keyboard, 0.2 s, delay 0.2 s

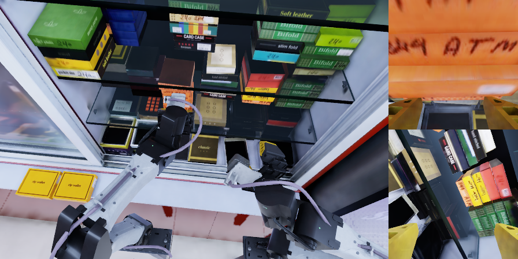R 170 562 283, -9 22 97, 43 -87 24, 78. L -51 620 472, 6 40 91, 100 2 -8, 60. Camera 871, 1 84 54, 100 -1 0

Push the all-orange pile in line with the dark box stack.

L> f2 w18 x1
